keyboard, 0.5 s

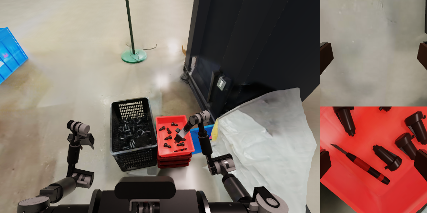R 138 1042 619, -19 97 16, 64 0 77, 74. L -527 1080 562, -2 100 1, 100 2 3, 74. Camera 1415, 0 75 67, 100 0 0

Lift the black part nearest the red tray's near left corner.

R> a69 f22 w11 k3 q12 l4
